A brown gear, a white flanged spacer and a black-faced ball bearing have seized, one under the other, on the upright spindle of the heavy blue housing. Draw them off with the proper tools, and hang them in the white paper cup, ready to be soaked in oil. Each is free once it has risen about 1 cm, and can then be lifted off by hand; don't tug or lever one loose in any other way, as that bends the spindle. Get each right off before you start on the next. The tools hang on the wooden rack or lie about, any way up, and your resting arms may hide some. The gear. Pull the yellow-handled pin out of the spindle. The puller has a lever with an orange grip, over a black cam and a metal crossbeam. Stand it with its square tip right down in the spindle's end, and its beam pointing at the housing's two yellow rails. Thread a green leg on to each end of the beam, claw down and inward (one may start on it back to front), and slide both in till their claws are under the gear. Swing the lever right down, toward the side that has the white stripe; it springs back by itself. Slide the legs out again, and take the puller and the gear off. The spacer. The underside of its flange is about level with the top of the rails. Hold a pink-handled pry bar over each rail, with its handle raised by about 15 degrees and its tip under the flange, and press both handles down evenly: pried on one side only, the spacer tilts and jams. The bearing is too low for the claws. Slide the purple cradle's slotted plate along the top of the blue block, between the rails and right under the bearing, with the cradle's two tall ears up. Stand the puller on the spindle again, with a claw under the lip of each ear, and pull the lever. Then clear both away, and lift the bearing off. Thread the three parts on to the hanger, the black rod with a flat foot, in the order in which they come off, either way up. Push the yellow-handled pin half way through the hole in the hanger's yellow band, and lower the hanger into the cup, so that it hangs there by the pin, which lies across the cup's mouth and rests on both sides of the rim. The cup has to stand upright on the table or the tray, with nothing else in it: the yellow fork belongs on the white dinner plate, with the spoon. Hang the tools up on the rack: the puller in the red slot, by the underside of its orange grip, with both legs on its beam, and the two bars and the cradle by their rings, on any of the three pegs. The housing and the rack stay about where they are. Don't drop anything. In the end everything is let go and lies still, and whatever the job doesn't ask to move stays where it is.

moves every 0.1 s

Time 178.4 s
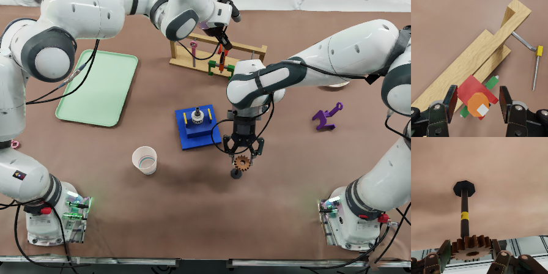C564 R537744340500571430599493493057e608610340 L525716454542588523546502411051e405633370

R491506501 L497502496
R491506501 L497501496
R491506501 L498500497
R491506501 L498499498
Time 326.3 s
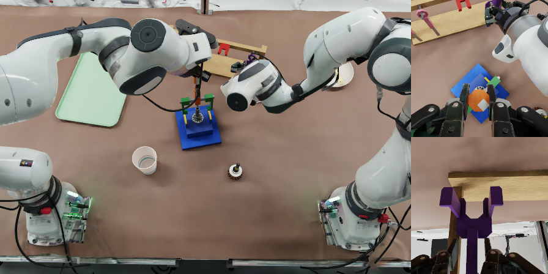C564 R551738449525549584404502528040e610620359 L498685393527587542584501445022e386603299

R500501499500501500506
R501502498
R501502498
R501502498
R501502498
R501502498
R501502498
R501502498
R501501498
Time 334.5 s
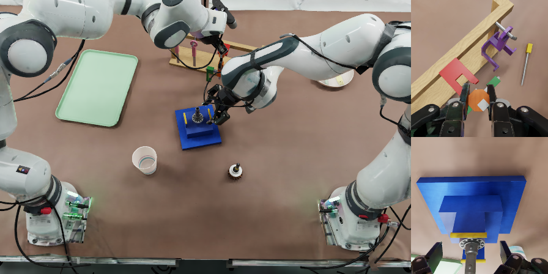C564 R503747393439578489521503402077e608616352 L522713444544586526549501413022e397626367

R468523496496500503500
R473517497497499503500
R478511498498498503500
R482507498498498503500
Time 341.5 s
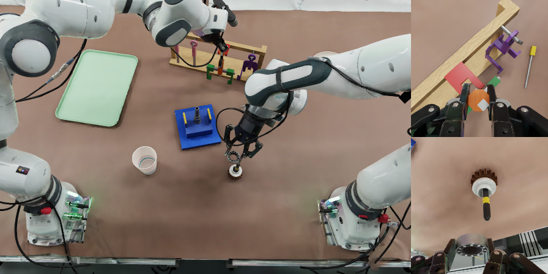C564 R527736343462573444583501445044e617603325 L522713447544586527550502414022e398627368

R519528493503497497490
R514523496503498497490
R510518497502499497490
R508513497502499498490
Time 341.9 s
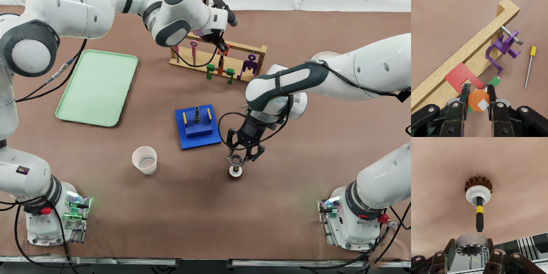C564 R530741342463574444584501446044e616604327 L522713447544586527550502414022e398627368

R508509498502499498490
R507507498502499498490
R507507498502499498490
R507507498502499498490
R507507498502499498490
R507507498502499498490
R507507498502499498490
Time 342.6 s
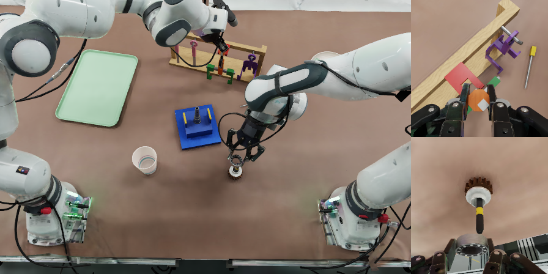C564 R530742342463574444585502447044e616604327 L522713447544586527550502414022e398627368

R508506498502499498490
R508506498
R508506498
R508506498
R508506498
R507505498
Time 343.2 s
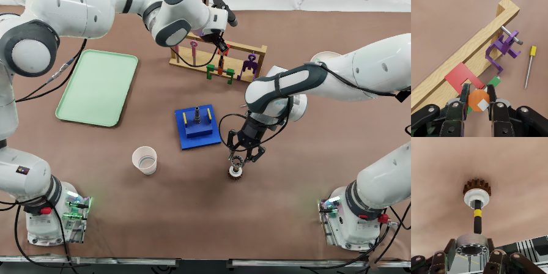C564 R531743341464575444585501447044e616604327 L522713447544586527550502414022e398627368

R505503499
R502501500
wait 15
L500500502
L500500505
L501500508
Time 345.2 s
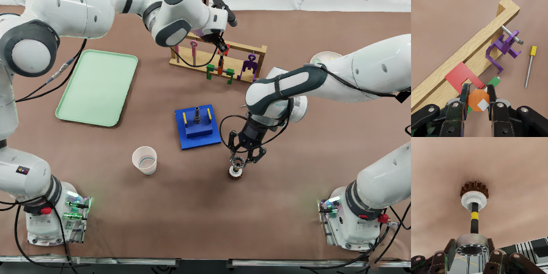C564 R532744341465576445585501448044e616604327 L522714447544586527550502414022e398627368

L502499510
L504499510
L505498511
L506498512
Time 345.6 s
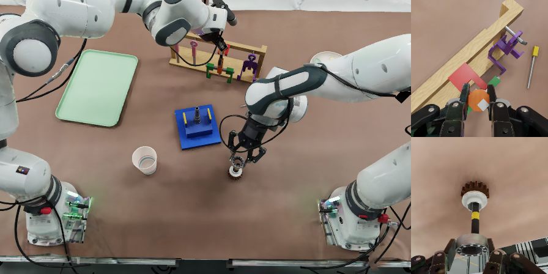C564 R532743341465576445585501448044e616604327 L522714449544585528550502414022e398628369

L506499512
L506499513
L506499513
L505499513
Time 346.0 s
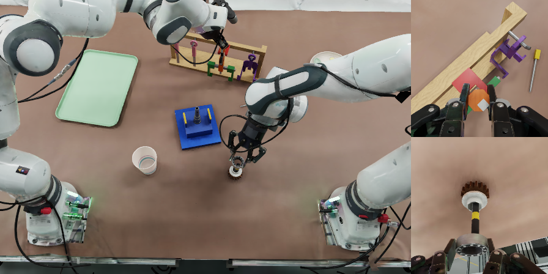C564 R532743341465576445585501448044e616604327 L523714451545585528550502413022e399629370

L504499510
L503499507
L503499504
L502499503
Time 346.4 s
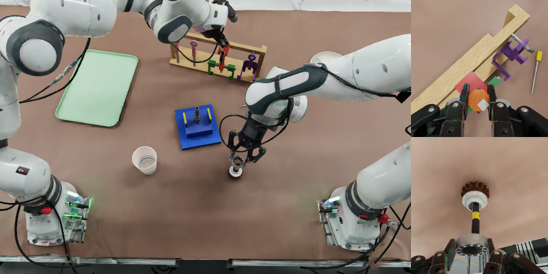C564 R532743341465576445585501447044e616604327 L523714452545585528550502413022e399630371

L502498503
L501499502
L501499502
L500500502
L500500502
L500500502
L500500502
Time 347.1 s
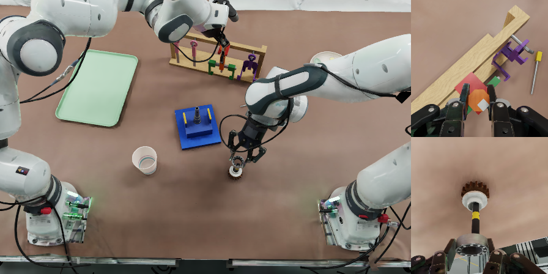C564 R532743341465576445585501447044e616604327 L524714453545585528550502413022e399631371

L500500502
L501499502
L502499501
hold
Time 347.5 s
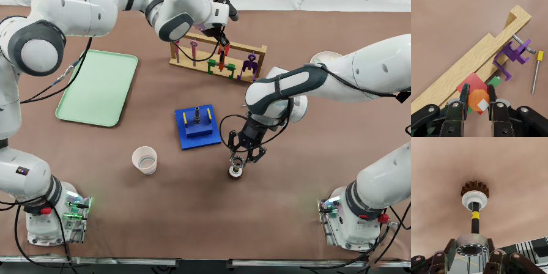C564 R532743341465576445585501447044e616604327 L523713453544586528550502414022e400631371

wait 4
R501502500
R501503500
R501506500
R501509500499500499490
R501510499
R501512500
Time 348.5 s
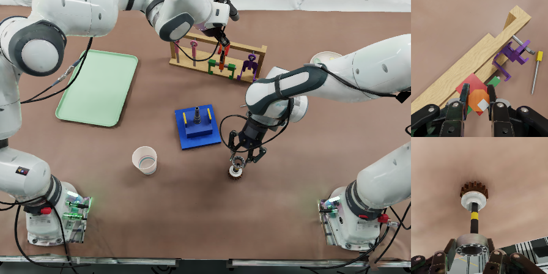C564 R532743341465576445585501448044e616604327 L524713453544586527550502414022e400631371

R500515500
R499515500
R498518500
R498520501
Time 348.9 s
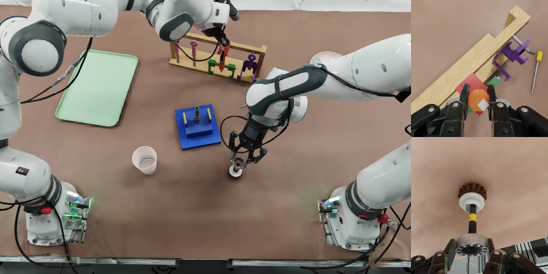C564 R533744341466576445585500447044e616604328 L524713453544586527550502414022e400631371

R497520501
R497517500
R497515500
R496513501
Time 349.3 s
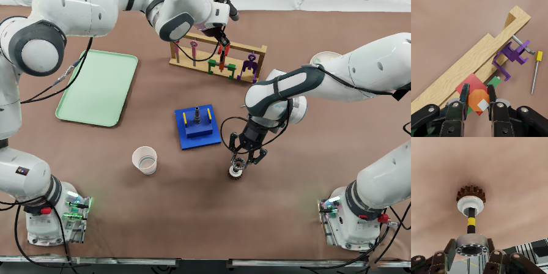C564 R533746341466576444585499447044e615604329 L524713453544586527550502414022e400631371

R496512501
R496511501
R496511501
R496511501
R496511501
R496511501
R496510501
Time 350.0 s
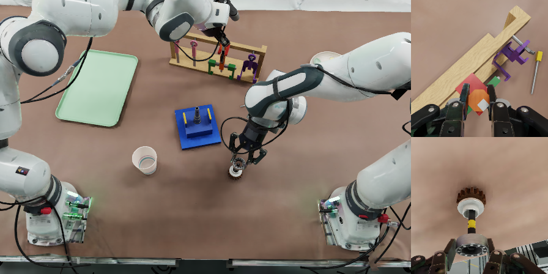C564 R533747341466576445585499447044e615605330 L524713453544586527550502414022e400631371

R496508500
R495504500
R494501501
R495499502
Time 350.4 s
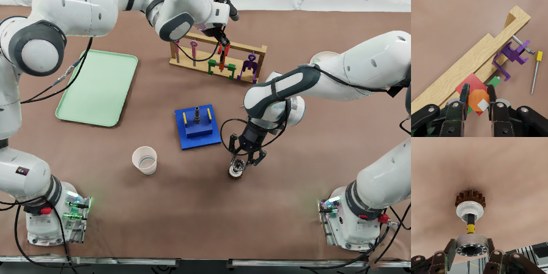C564 R533749341466576444585499447044e614606333 L524713453544586527550502414022e400631371

R495499502
R496499501
R496499501
R496499501
R496499501
R496499501
R497499501
R497500500
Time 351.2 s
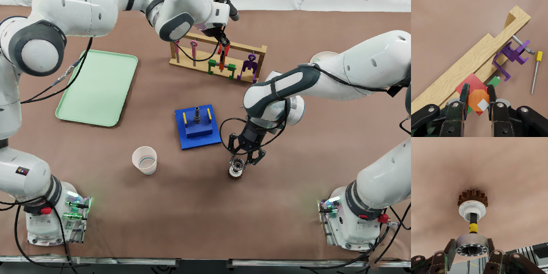C564 R533749341466576444585500447044e614606333 L524713453544586527550502414022e400631371

hold
hold
hold
hold
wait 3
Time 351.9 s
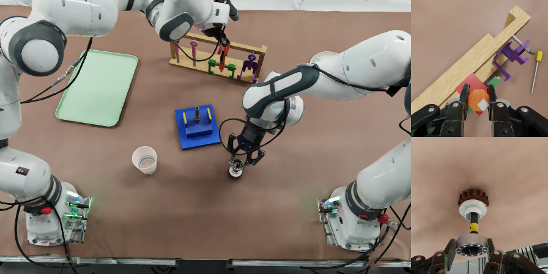C564 R532749341466576444585500448044e614606333 L524713453544586527550502414022e400631371

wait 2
R500508501
R499517501
R499523501
R498525500
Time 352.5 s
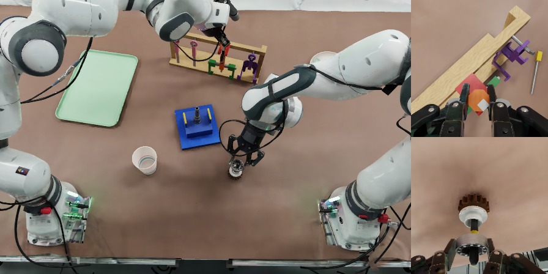C564 R532753341466576445585500448044e612607336 L524713453544586527550502414022e400631371

R497522500
R497518500
R497511500
R498505500
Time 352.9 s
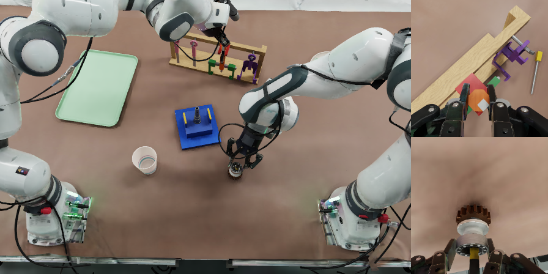C564 R532759341466576444585499447044e610610343 L524713453544586527550502414022e400631371

hold
R499498500
R499497500
R500497500
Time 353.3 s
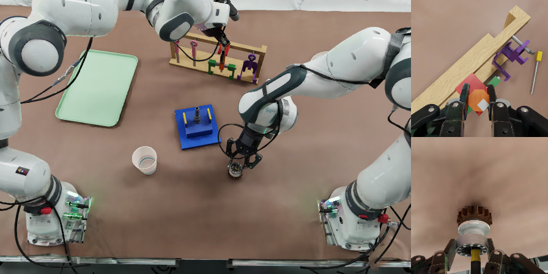C564 R532759341466575444585500448044e610611344 L524713453544586527550502414022e400631371

R500498500
R501498500
R501498500499500500529
R501498500499500500529
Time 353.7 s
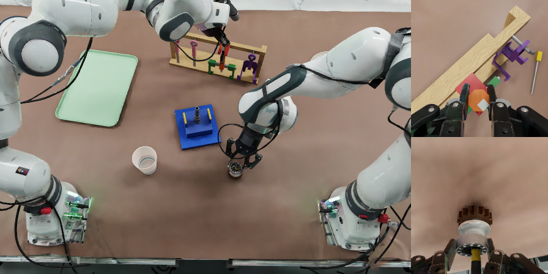C564 R531759341466575444585500448047e609611343 L524713453544586527550502414022e400631371

R501498500499500500529
R501498500499500500522
R501498499499500500509
R501498499
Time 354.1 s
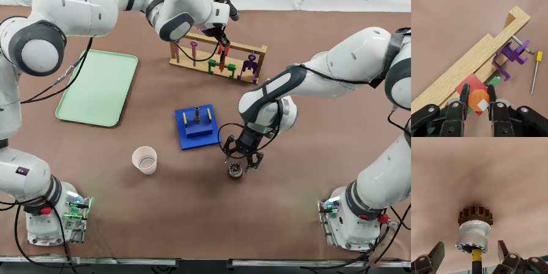C564 R531759342466575444585500447073e610611344 L524713453544586527550502414022e400631371

R501498498
R501498498
R501498498
R501498498
R501498498
R501498499
R505489507
R509480514
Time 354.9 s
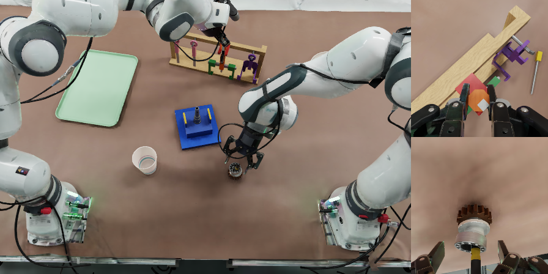C564 R532758342466574443585499448073e610611343 L524713453544586527550502414022e400631371

R514473525503496501500
R519467533506491502500
R525467543511480506500
R529468550516470510500
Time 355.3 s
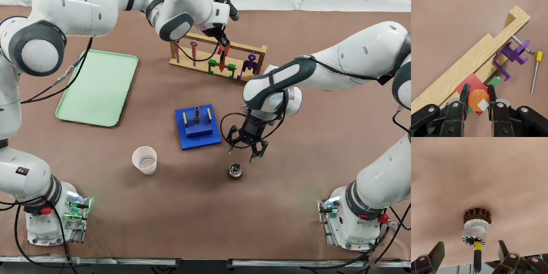C564 R536751351470576443591505460073e613608340 L524713453544586527550502414022e400631371

R531473556519462513500
R532476559520457515500
R531482560520455515475
R531486560520455515475
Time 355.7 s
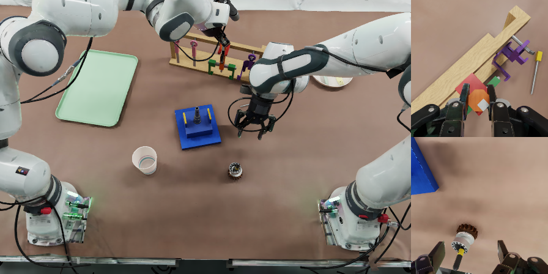C564 R546746369483584449597523505064e617607339 L524713453544586527550502414022e400631371

R531491561519454515476
R531494561519454515492
R531496561519454515500
R530497562520454516500
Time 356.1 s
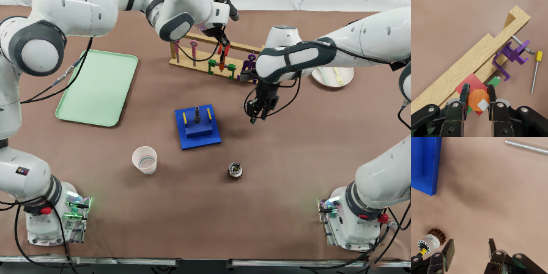C564 R556744387491591460578531554048e619607340 L524713453544586527550502414022e400631371

R529501563520454516500
R529503563521454516500
R528509562521454516500
R527515561521454516500
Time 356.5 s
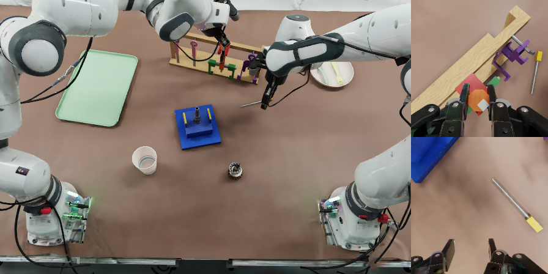C564 R564745403491596474543527586048e621607341 L524713453544586527550502414022e400631371

R525524557520455515500
R525532553520456514500
R521535545517461513500
R518533539515465511500
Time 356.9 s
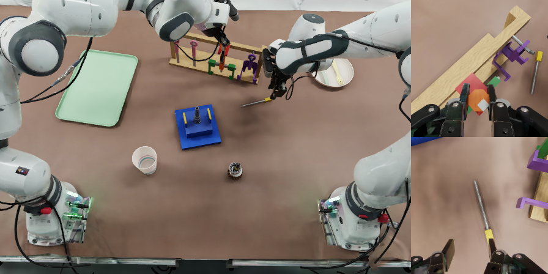C564 R573752422484598490492509599048e625610348 L524713453544586527550502414022e400631371

R509532526511476508500
R500530517507485506500
R493521509504492504500
R491512505503496503500
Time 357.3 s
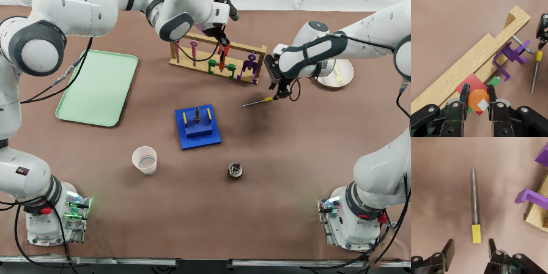C564 R576760426480598493476502597048e627614355 L524713453544586527550502414022e400631371

R492504505502498502500
R494500506
R496499506
R496500505
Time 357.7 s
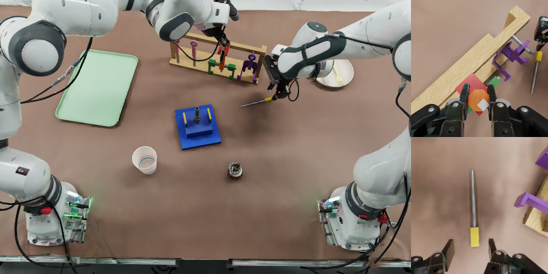C564 R575760426480598493475502597048e627614356 L524713453544586527550502414022e400631371

R497500504
R497501503
R497501503
R497501503
R497501503
R497501503
R497501503
R498501503
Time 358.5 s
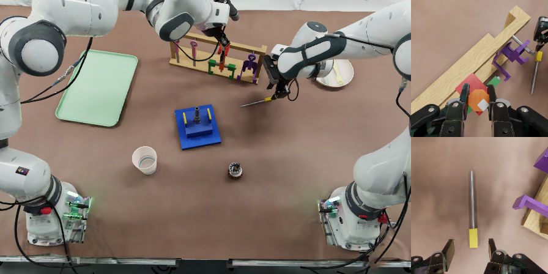C564 R575760427480598494475501597048e627614356 L524713453544586527550502414022e400631371

R499502502
hold
hold
hold
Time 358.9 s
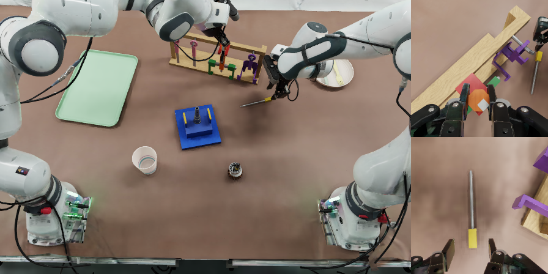C564 R575761427479598494475500597048e627615357 L524713453544586527550502414022e400631371

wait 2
R499508500499500499500 L499503500
R498516499498499499500 L499506500
R497520498 L499509500
R497521499 L500511500
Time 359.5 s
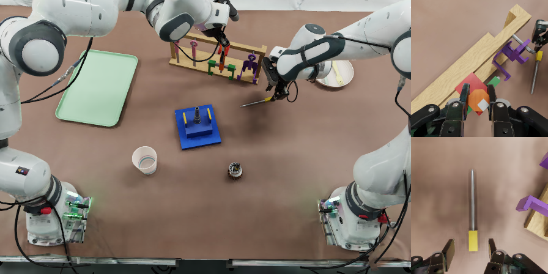C564 R574764427479598493473501596048e627616359 L524714453544586527550501414022e400631372

R497519499 L500509500
R497516500 L500506501
R497514500 L500503501
R497513500 L500501502
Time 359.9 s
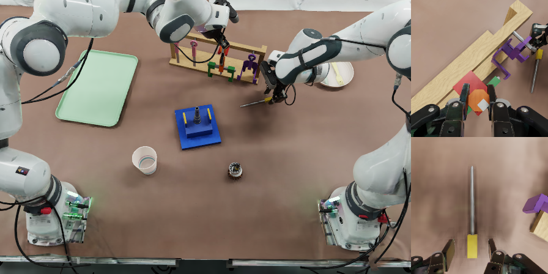C564 R573768426479597492472502596048e628619363 L524716453544586526550501414022e400632372

R498509500 L500501502501501499529
R498505500499502497500 L500501502501501499529
R499502500500502497500 L500501502501501499529
R500500500500502497500 L501501501501500499520
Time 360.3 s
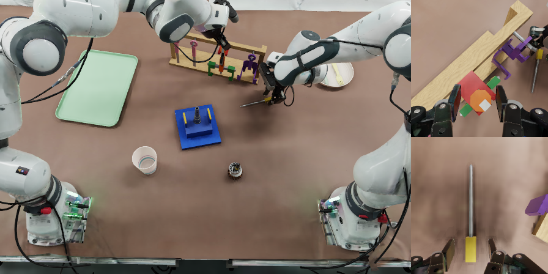C564 R573771427479597492472502596048e627621365 L523716453544586526550501413043e400632372

R500500499499502498500 L501502501501500499508
R501500499499502498500 L501502500
R501500499499502498500 L501502500
R501500499499502498500 L501502500
R501500498499502498500 L501502500
R501500498499502498500 L501502500
R501500498499502498500 L501503500
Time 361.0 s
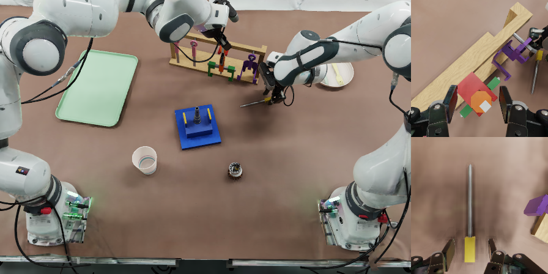C564 R573771427479597492472502596048e627621365 L524715453544586526550501413051e400632372

R500500498 L500503500
R500499498 L499503500
R500499498 L499503500
R501499498 L499503501
R501499498 L499503501
R501499498 L494493498
R501499498 L489483495
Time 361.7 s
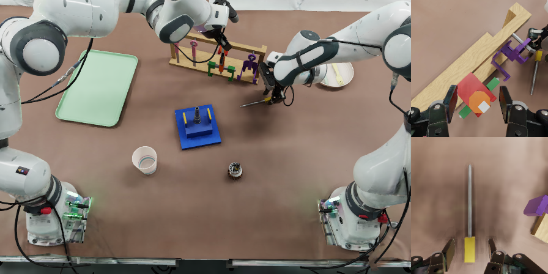C564 R573771427479598492472502596048e627621365 L524715453545585526550500413051e399632372

R501499498 L485476492
R500499498 L481471489
R500499498500501499460 L485469476499505503500
R501498498500500499460 L491470464498510505500
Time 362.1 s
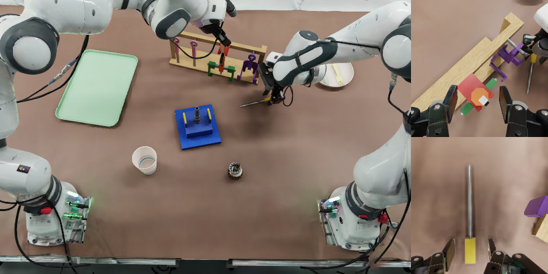C564 R572771427480598492473503596039e626621365 L523708451547584525548500412051e397628370

R501498499500500499460 L499469443496518507500
R502498499500500500469 L505466429495523508500
R502498499500500500485 L507473417494528508495
R502498499500500500486 L506482412494531507495
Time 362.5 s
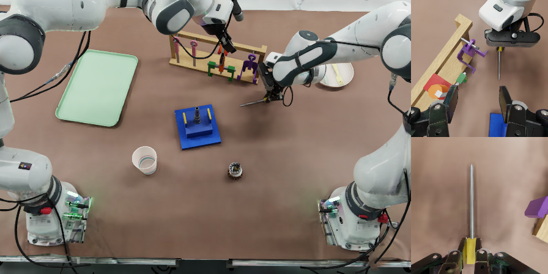C564 R572771426480598492473503596013e626621365 L528698431548587510525497403048e394624367

R502498499500500500486 L502497409494532506500
R502498499500500500486 L500509410494532504500
R502498499 L497519411494531501500
R502498499 L495524411494531499500
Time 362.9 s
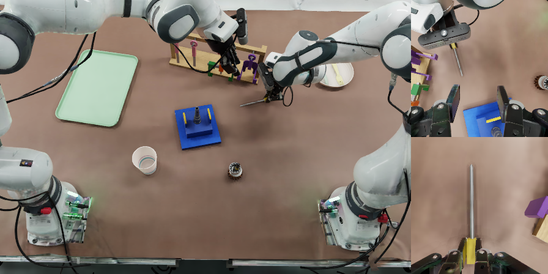C564 R572771426480598492473503596013e626621364 L531699405547588489492492401046e391622366

R502487499 L494530412494530496500
R502475499 L495533413494530494500
R503461499 L497539416495528490500
R503449499 L498543418495527487500
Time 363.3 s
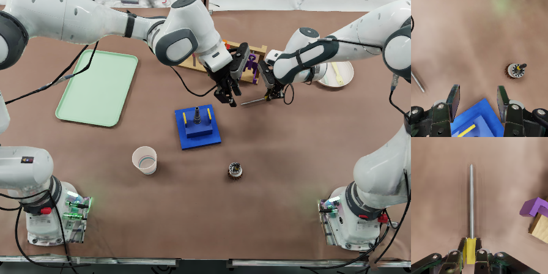C564 R573767427481598491473503596013e626618362 L529708379545585472461490408046e388623368

R497434496500498501490 L498551423495524486500
R490424493500495501490 L497557427495522485500
R475422487500488502490 L497563437496519486500
R463423482501482503490 L497566445497516486500
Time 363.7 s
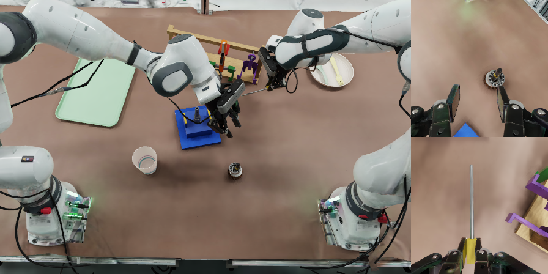C564 R569747426482598490467504594013e626611351 L528724359548578460441495419046e388631376

R454428479501478505490 L498563455498513488500
R450432478500476505490 L500560461498511490500
R451437480500476505490 L506548468499508493500
R452440483500477505490 L511537474499505496500
